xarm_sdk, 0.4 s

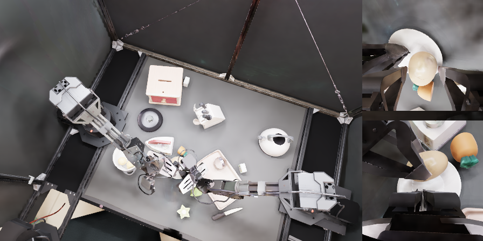R -81 57 17, 16 66 -73, 85 -47 -24, 0. L -59 96 35, 21 -39 -90, 24 91 -33, 46. Camera -175 27 1064, 29 10 -95, 34 -94 1
right.set_servo_cartesian([-81.3, 57.3, 16.9, -162.1, -39.6, 49.5])
right.set_gripper_position(0)
left.set_servo_cartesian([-59.4, 96.1, 34.9, -159.6, 16.6, 171.2])
left.set_gripper_position(703)

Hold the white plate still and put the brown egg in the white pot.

right.set_servo_cartesian([-79.4, 54.2, 10.2, -163.0, -38.9, 49.8])
left.set_servo_cartesian([-63.9, 97.5, 47.1, -159.7, 16.9, 171.2])
left.set_gripper_position(476)
